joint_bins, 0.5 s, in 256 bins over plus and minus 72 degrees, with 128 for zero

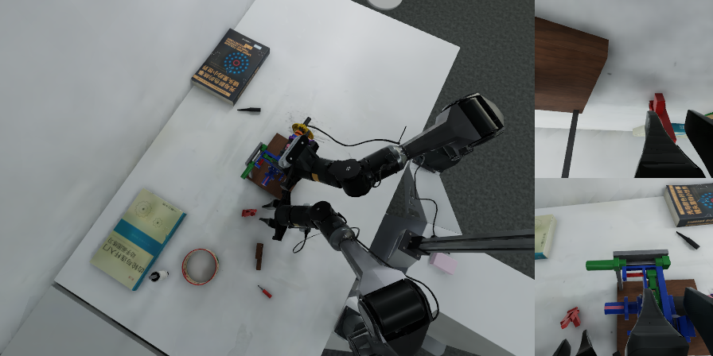R joints 54 113 -92 -54 54 87, 408 13 185, 76 -5 -64, -9 -100 -2, 33. L joints -38 108 -54 69 36 63, 378 146 50, 64 20 -74, -30 95 -1, 31. Camera 321 237 876, 13 -22 -97, -87 -49 0

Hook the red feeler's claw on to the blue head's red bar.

128 128 128 128 128 128 90 133 137 123 134 128 119 85
